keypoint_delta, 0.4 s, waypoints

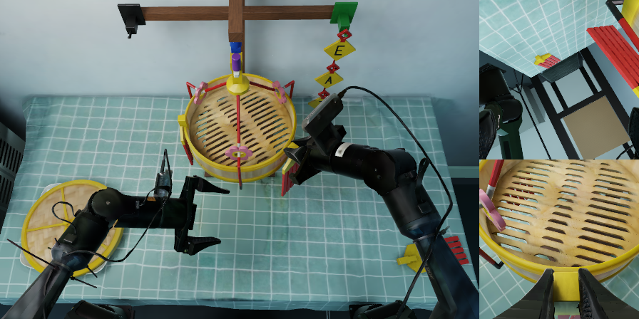R 99 648 318, -54 69 49, 68 1 73, 16. L -54 697 194, 84 54 9, 19 -45 87, 94. Camera 949, -1 91 41, 100 1 0

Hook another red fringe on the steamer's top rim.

R484503520513502513492501490 L500500500500498504499502496
